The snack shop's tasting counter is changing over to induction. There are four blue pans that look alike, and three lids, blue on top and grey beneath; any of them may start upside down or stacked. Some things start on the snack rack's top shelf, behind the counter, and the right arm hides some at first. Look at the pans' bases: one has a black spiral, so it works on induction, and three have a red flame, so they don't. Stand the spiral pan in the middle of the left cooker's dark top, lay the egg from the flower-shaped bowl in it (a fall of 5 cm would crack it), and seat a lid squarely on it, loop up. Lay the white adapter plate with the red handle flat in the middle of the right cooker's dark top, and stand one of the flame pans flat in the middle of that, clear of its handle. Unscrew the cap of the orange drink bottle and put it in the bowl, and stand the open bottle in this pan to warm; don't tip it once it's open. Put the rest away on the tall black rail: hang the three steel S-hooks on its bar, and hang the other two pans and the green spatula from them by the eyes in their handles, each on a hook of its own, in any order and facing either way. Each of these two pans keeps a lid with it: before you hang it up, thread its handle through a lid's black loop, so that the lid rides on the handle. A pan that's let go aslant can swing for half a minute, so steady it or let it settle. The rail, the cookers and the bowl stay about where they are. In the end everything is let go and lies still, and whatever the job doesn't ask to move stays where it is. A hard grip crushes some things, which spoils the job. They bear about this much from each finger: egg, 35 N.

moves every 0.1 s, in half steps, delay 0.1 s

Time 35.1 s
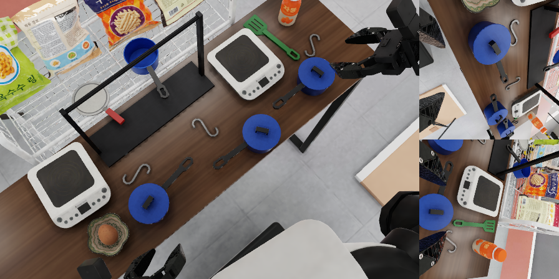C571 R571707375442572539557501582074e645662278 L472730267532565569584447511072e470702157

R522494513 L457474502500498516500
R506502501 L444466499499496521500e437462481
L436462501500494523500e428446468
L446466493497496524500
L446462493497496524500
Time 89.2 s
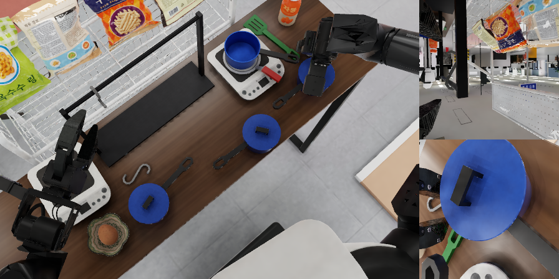C571 R567751402509590542402500520029e618652324 L436690333528498596502400497089e441694191

R499502497499500502472
R499502497
R502502497
R502502497
hold
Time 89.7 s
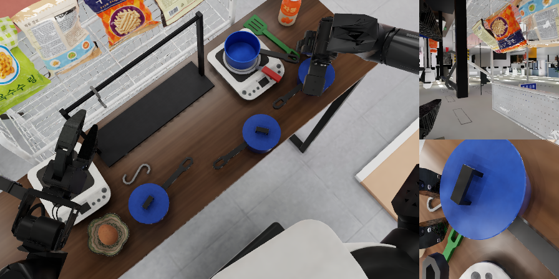C571 R567751402508590542402500520029e618651324 L436690333528498596502400497089e441694191

hold
R499458497
R499414495497500501490
R483382497496502507490
R471380487491504511490
R465384477487504513490
R466382475486506515490
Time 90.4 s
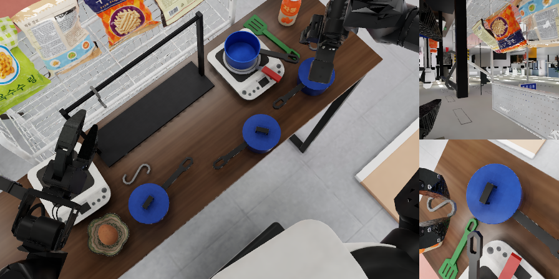C571 R564731396506594533403498522029e622643322 L436690333528498596502400497089e441694191

R465382477486506515490
R465382477486504515490
R466382475485506517490
R468382476485508517490
R457396474482508517490
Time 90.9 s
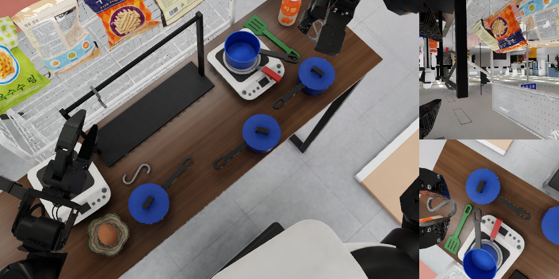C571 R556703386495599515405491529029e624637322 L436690333528498596502400497089e441694191

R444408469478510522490
R439432470477510523490
R442448476478510522490
R458468484485506514490
R454472484483506516490
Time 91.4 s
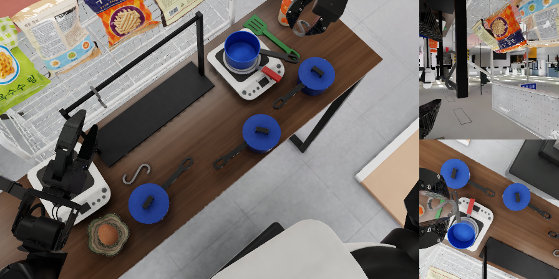C571 R543687376479598495409483538029e620639325 L436690333528498596502400497089e441694191

R442472479477510519490
R457480486485508514490
R456484488485508514490
R440484483477510519490
R452488490485506514490
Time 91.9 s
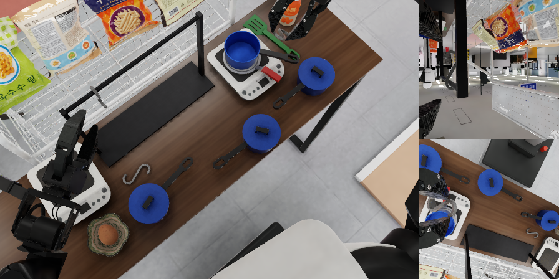C571 R531683370465591478415479548029e615642327 L436690333528498596502400497089e441694191

R455494494485506514490
R437494488477510519490
R450498491483508513490
R452500494485506514490
R437498492480508518490
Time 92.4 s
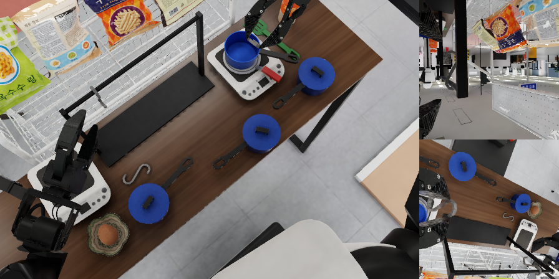C571 R517683366453581465420478556029e609647330 L436690333528498596502400497089e441694191

R449500495483508513490
R449494499483508513490
R436492501478508517490
R439492500482508515490
R442490507483508513490
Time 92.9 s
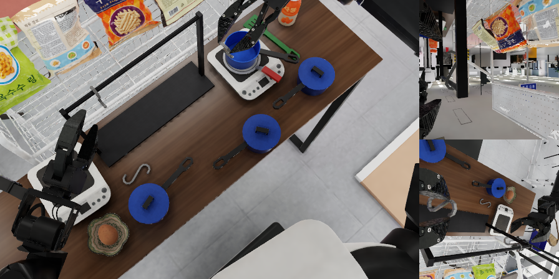C571 R502683364441566454427479565029e601653332 L436690333528498596502400497089e441694191

R438486507482508515490
R438486507482508515490
R464488509489506510490
R472488508493504508490
R469488509490506508490e481498505
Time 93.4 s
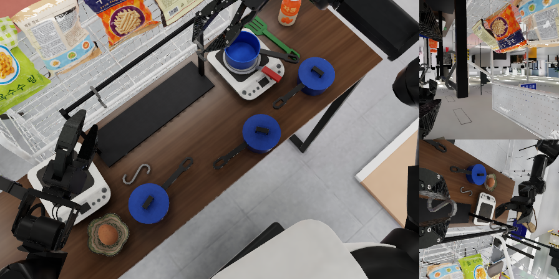C571 R489682364433553449432482571029e592658334 L436690333528498596502400497089e441694191

R466488505490504508490
R477494507495504504490
R479492504497502505490
R482492506495502504490
R484490507495502504490
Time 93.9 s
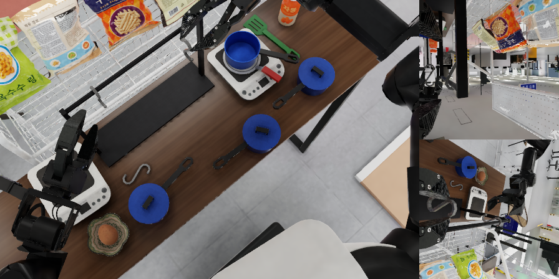C571 R483682364429546447434483574029e587659334 L436690333528498596502400497089e441694191

R485490505497504505490
R485490505497504505490
R488492504
R492492505
R499492506
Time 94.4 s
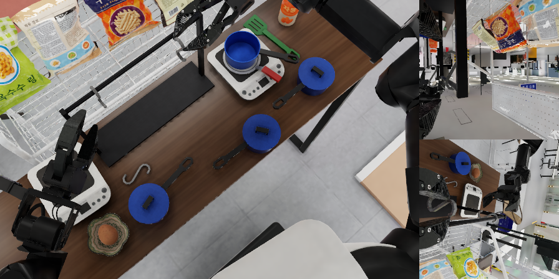C571 R480681364427543446436484575029e585660334 L436690333528498596502400497089e441694191

R499494506
R499494506
R499494506
R498494503
hold
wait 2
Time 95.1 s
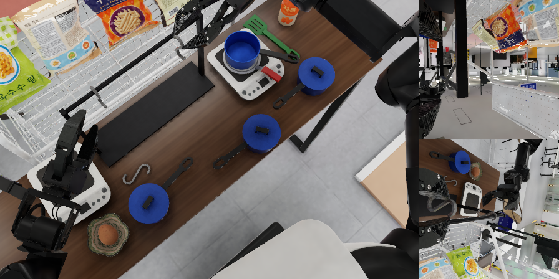C571 R479680365427542447436484575029e584659335 L436690333528498596502400497089e441694191

hold
R492500514498500499490
R484502523
R487502518
R492510514
R493516512
R492518509
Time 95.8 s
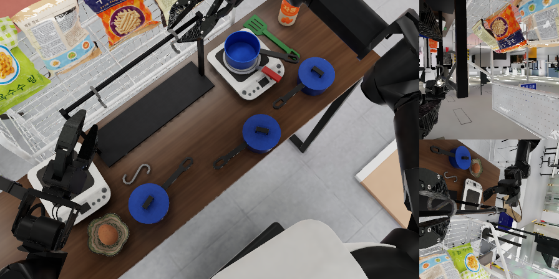C571 R476681369426542447436484575029e578659335 L436690333528498596502400497089e441694191

R497512510
R499512506
R498514503
R498516503
R498514503
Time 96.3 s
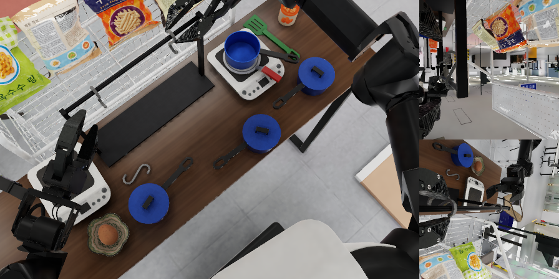C571 R475684371426542447436484576029e573659335 L436690333528498596502400497089e441694191

R500508500
R501504498
R503502499500500500514
R502502501500500500514
R502502501500500500512
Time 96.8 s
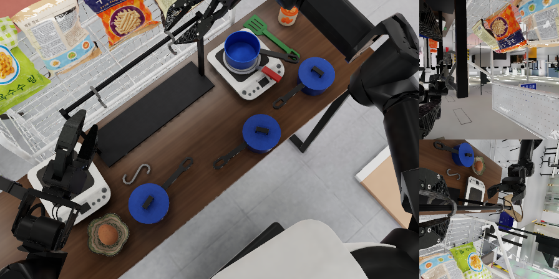C571 R474685371427542447436484576033e572659335 L436690333528498596502400497089e441694191

R503502499500500500506
hold
hold
hold
hold
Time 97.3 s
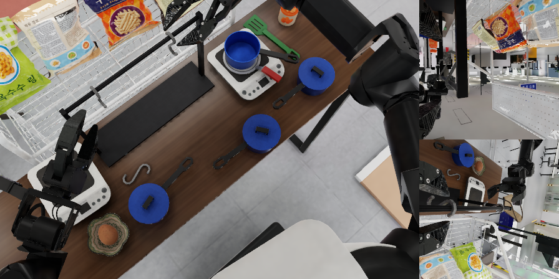C571 R475686371427542447436484575041e573659335 L436690333528498596502400497089e440693190

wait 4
R522484513498502499500 L499504478496500511500
R544468524498504499500 L497508458492500525500
R545462530 L493508458493500524500
R517458491499512497505 L496508460492500521500
R496454460499520495505 L497512458492500521500
R497452435500516493500 L495508457494500522500
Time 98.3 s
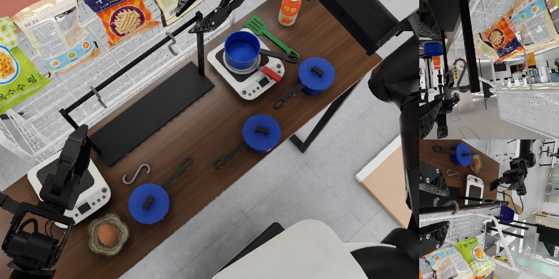C571 R481678374423543453444487582043e583657335 L435692324528509596520402504089e438691182

R493470449500508496500 L496508472495500516500
R494472452499512495500 L498506473495500516500
R487466448497520493500 L497510466493500519500
R490454435500518493500 L494508459494500522500
R492470451500510496500 L496506472495500516500
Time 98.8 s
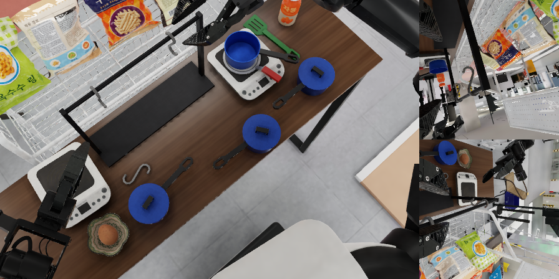C571 R479668361418546466457492590046e600652333 L434694315526519595537407509089e436686173

R491474453500512496500 L497508470495500516500
R488474446497522493500 L496510460494500522500
R488464432500522493500 L495510455492500525500
R489472430500522493505 L495510455492500525500
R488474427500522493505 L496510453492500525500
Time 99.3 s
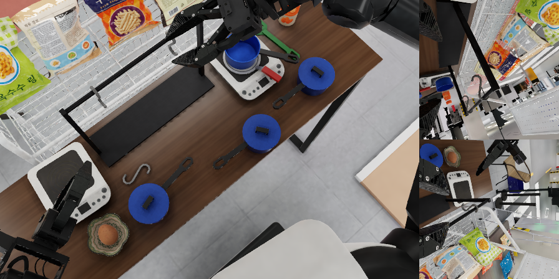C571 R476662347416551480475496597046e604648332 L433696305521529593554417514089e435681163

R486478433500520493500 L496510456493500524500
R485486432499520495500 L496510456493502524500e505474461
R486496431497524493500 L497512451492502525500e506470459
R486502433498520492500 L496510456491500523500
R487514436500520493500 L497510458491500523500
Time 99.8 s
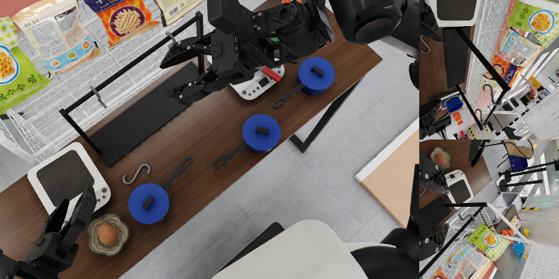C571 R473660331418557498497499600050e596650335 L431698293514540591571432519089e435672152

R485526432497520493500 L497510458493500524500
R486534431496522491500 L496512456493500524500
R492522455499510495500 L500510472494500513500
R493530458499506497500 L499508474494500513500
R491540462499516497500 L496508465493500519500
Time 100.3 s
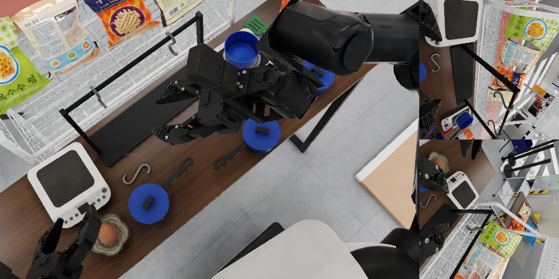C571 R471665318422561512515500599050e589650336 L430700284506547588582448522089e437665143

R489556437497516493500 L497510458491502523500
R493538454496510495500 L499508471496500514500
R496544460496504495500 L497506470496500514500e529516480
R493554473499510497500 L497508463493500519500
R493568461498510496500 L496504460494500522500
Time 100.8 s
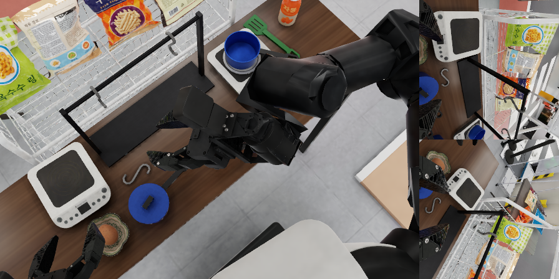C571 R469677309426564521528500596050e583656336 L429703275498552585590464524089e443666138

R497548470498506496500 L499504471496500514500
R496548472498504496500 L498506473496500514500
R494558475498508499500e486524492 L496508465495500520500
R495572466498506496500e486530489 L497508458494500522500
R498550476 L499506471496500514500
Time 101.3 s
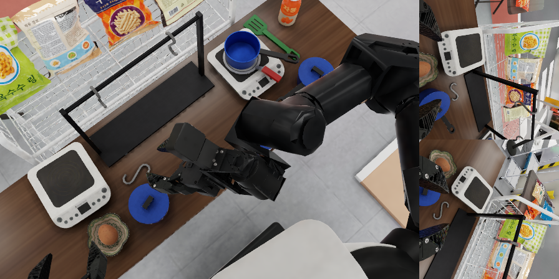C571 R468691303430566527536501593050e578665333 L428704267489555583595482525089e451669133

R496548476498506496500 L499506471493500515500
R493558477498510499500 L497508463493500519500
R495572466498508496500e482538480 L499506460494500522500
R499552478498506496500e487518490 L500506469494500513500
R496550479498506496500 L503504488
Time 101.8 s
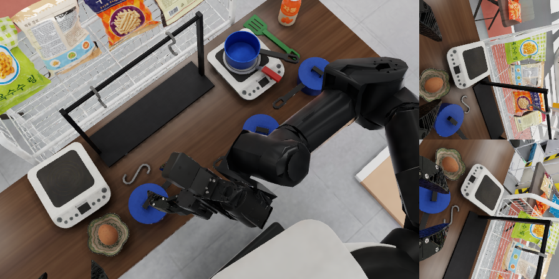C571 R467706297433568531542500591050e575673329 L427706258480557580597499526089e460670128

R494558480499508497500
R497570470498508496500
R496550479498506496500
R497542482498504496500
R496536488500506500500
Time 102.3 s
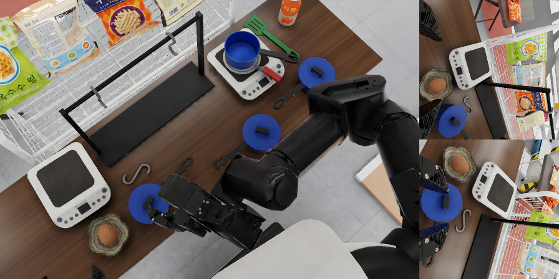C571 R466719292437570534548500588050e571681324 L427706257479557579597500526089e461670127

R498538485
R497530486498504499500
R496522491e487506494
R496518491498502499500e489502498
R496514495 Le496488495
